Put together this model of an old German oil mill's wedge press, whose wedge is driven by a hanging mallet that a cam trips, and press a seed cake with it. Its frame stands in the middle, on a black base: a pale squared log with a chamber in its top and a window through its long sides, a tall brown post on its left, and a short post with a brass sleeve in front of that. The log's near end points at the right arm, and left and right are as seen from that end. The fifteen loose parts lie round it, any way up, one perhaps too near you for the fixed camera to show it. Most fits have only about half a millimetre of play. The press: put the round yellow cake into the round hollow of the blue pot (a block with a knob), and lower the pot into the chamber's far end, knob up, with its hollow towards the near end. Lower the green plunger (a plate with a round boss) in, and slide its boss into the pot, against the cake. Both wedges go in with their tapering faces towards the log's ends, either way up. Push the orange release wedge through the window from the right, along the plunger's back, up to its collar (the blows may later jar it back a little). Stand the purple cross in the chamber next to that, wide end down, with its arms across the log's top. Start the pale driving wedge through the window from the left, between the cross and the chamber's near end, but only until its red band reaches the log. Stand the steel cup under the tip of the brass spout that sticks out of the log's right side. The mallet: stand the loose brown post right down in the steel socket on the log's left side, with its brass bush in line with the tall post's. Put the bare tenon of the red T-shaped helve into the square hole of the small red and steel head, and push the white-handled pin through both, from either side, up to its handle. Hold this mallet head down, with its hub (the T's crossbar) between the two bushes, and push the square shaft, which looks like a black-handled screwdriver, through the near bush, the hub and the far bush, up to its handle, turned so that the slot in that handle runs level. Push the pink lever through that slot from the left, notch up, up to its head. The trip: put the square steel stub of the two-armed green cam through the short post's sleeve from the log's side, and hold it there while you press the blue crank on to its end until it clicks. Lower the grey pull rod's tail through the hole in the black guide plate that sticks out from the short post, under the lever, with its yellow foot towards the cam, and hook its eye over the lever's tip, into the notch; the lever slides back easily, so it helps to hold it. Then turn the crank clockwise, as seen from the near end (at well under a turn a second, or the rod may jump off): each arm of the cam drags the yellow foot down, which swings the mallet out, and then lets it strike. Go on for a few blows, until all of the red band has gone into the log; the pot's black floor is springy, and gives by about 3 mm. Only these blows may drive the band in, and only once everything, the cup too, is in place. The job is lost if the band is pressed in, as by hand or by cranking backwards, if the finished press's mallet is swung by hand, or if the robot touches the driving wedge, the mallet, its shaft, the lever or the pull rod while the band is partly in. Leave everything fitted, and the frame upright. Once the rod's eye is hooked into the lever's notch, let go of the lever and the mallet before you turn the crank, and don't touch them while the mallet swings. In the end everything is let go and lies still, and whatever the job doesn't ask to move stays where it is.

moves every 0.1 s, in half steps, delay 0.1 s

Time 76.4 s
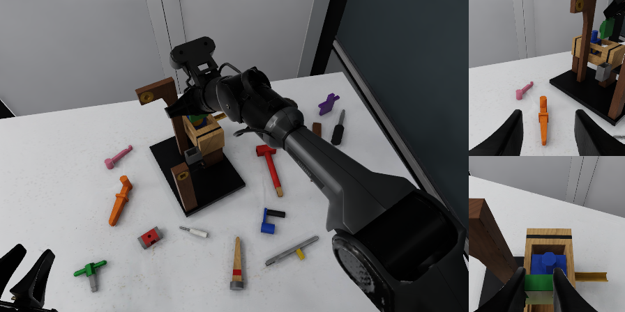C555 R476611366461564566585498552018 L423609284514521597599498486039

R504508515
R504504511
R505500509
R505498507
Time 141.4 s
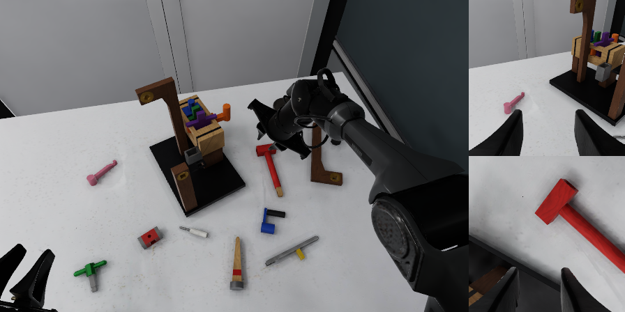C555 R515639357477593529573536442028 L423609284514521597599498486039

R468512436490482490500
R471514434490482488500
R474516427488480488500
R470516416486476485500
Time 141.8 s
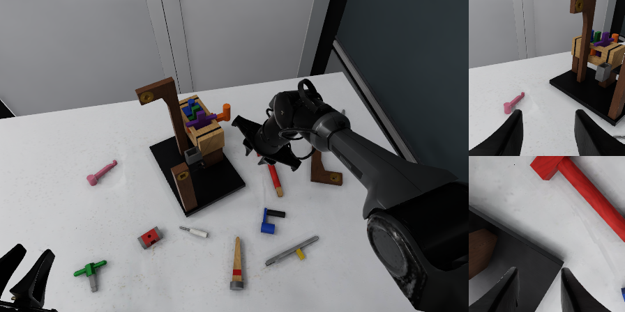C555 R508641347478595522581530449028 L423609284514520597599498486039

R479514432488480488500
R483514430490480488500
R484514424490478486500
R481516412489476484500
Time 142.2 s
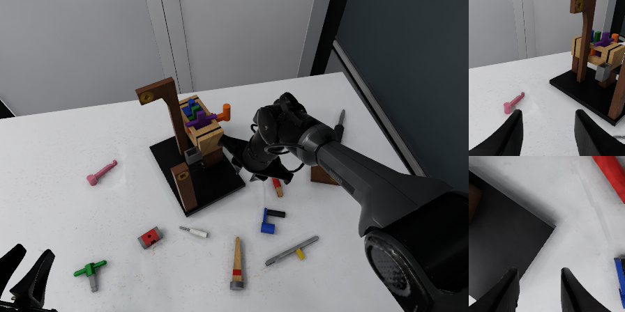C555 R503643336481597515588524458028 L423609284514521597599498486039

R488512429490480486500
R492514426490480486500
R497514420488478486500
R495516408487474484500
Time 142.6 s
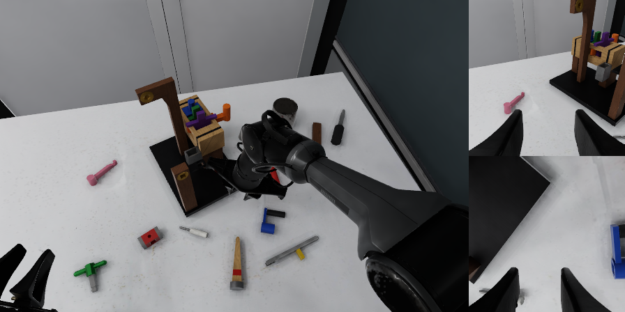C555 R499645324485598510593517468028 L423609284514521597599498486039

R498514427490480486500
R502514425490480486500
R507516422491478484500
R508516416491476484500
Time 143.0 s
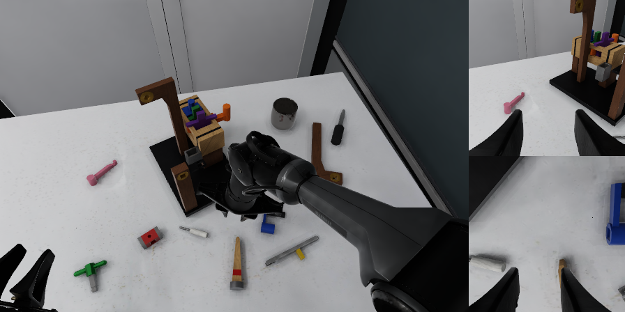C555 R497647312490599504597511479028 L423609284514520597599498486039

R508514428491480484500
R511518445492484486500
R514522456494488489500
R517524462495490491500
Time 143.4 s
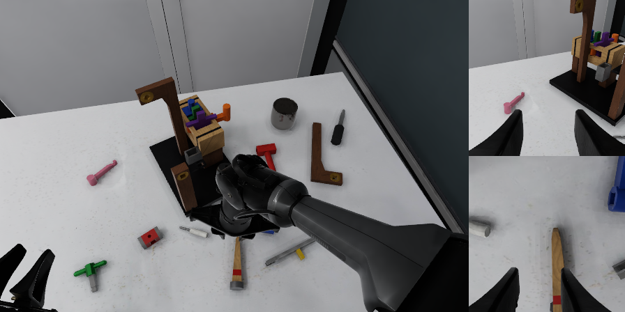C555 R496650302495600500599505489028 L423609284514520597599498486039

R516522468495492491500
R512516476497492493500
R509514481499494494500
R509514483499494496500
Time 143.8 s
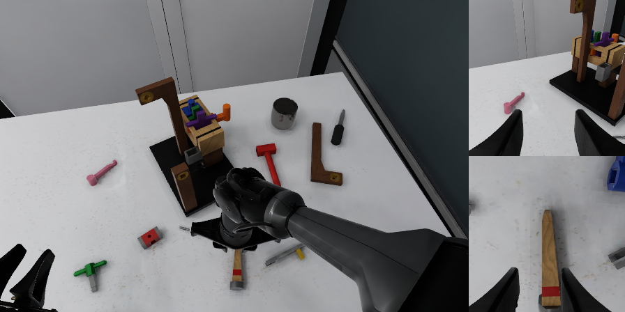C555 R497653297498600497600502493028 L423609284514520597599498486039

R511514484499494496500
R511516482499496494500
R511512484499496496500
R510508490
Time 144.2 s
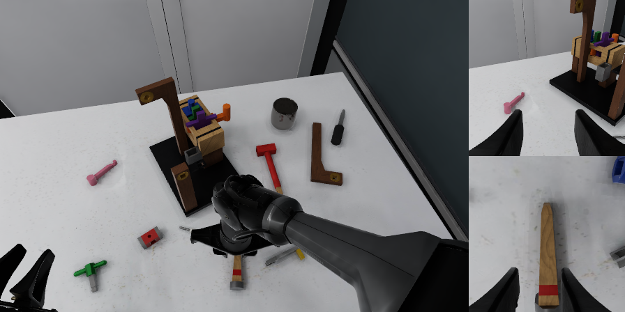C555 R497655295499600497600501496028 L423609284514520597599498486039

R511504494
R509502495
R509502495
R509502495
R509502495
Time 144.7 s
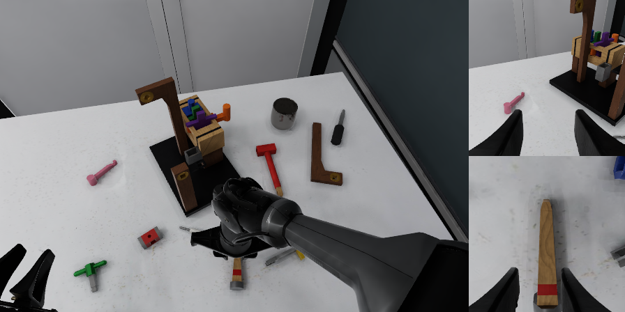C555 R498655294500600496600500497028 L423609284514520597599498486039

R507500497
R504500499
hold
hold
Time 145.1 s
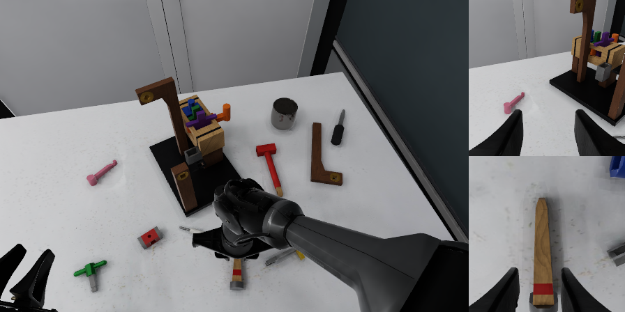C555 R498655294500600496600500497028 L423609284514520597599498486039

hold
R500514498
R500528498
R500526500
R498530500500500498500
R498530500
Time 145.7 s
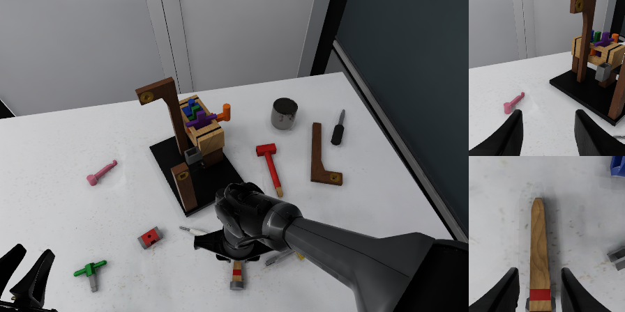C555 R499658294501600496600499497028 L423609284514520597599498486039

R498532500
R500526502
R498524502
R498522500
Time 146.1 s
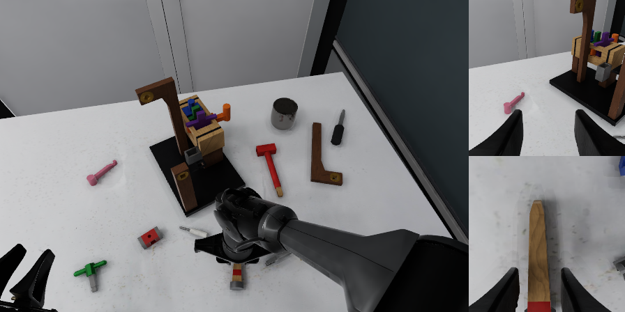C555 R499661293501600497600499498028 L423609284514520597599498486039

R498520500
R498520500
R498522500
R498520500
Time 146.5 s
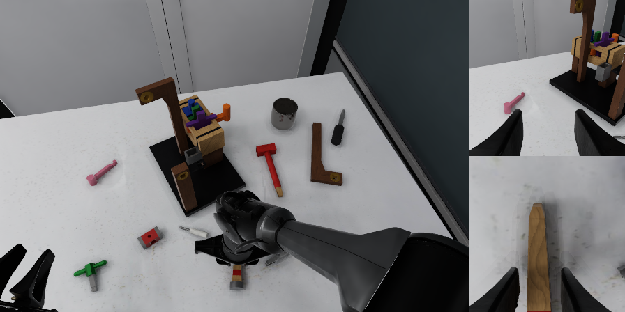C555 R499663293501600497600499498028 L423609284514520597599498486039

R498516500
R498510500
R498508500
R498508498
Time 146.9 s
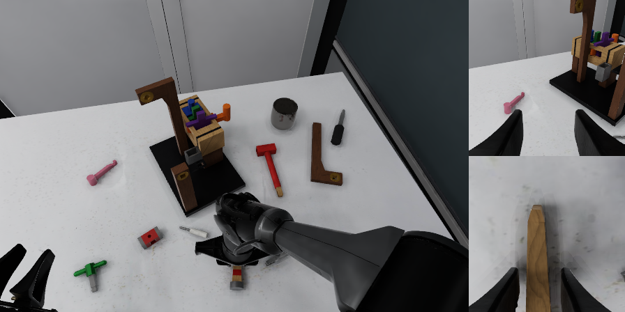C555 R499665293502600497600498498028 L423609284514520597599498486039

R498508498
R498506500
R498504500
hold
hold
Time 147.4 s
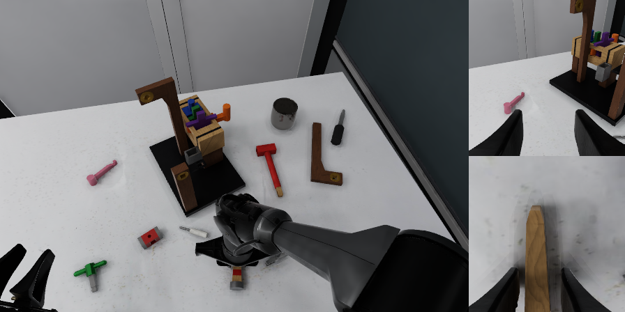C555 R499666293502600497600498498028 L423609284514520597599498486039

hold
hold
R498500500500502502471
R498500500500502500471
R500500500500500500485
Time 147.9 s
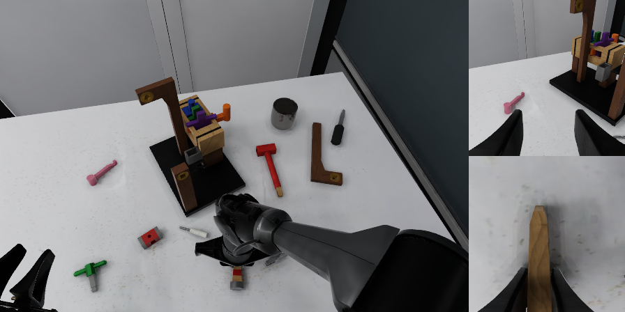C555 R499666293501600497600498498015 L423609284514520597599498486039

R500500500500500500486
R500500500500500500486
R502470500500502500490 L513502508499506508500
R502440502500504500490 L526504517499514518500
R501422504 L533502522500518522500
R507426509500520502490 L544502528501524529500
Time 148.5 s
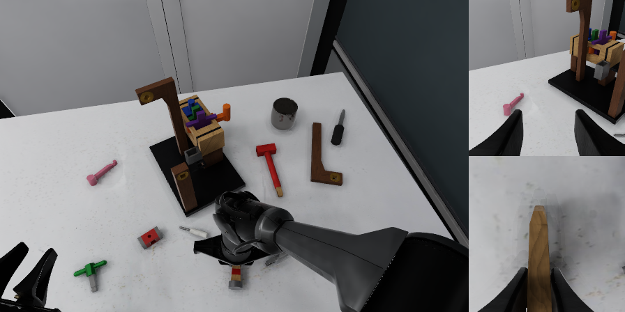C555 R498662293501600497600499496015 L425609285516521596599503483039

R509440516497532504490 L554502531503528533500
R513456520497542506490 L561504533504532537500
R510466522497546508490 L565506533506532537500
R508474522498548510490 L568512532506534536505
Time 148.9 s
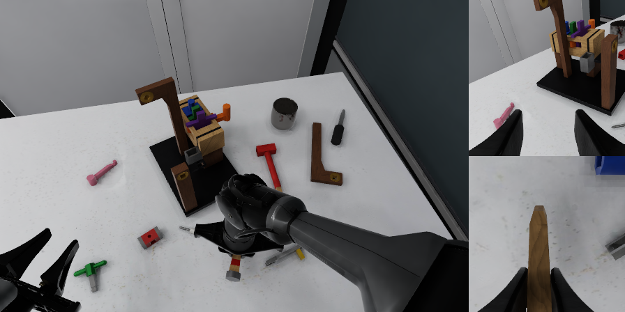C555 R499654296498600496598501480015 L433610290526524594593520469039

R506478523498548510490 L570516530506534536505
R506482523498546510490 L571520526506534534500
R506484523498546510490 L575522525508536534500
R506486525496546510490 L575526523508536534500
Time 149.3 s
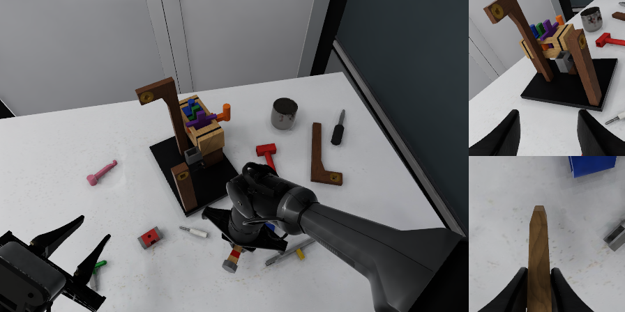C555 R500652299493600495590504456015 L443612294538528588580539454044

R508488526496548510490 L578530521509538532500
R507488528498548510490 L578532517509538532500
R507488530498548510490 L581536514509538530500
R507490530498548510490 L582540510511538528500
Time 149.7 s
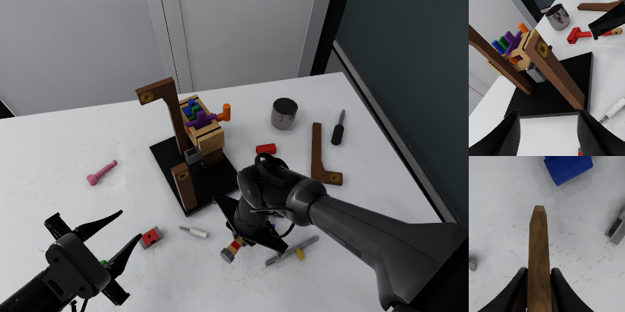C555 R501651302488599495575505434015 L455617298549533581561554441044

R509490528496546510490 L582544508511538528500
R509492528496546510490 L583546504512540526500
R509492528496546510490 L585548502512540524500
R507494521499534508490 L561536500509528518500
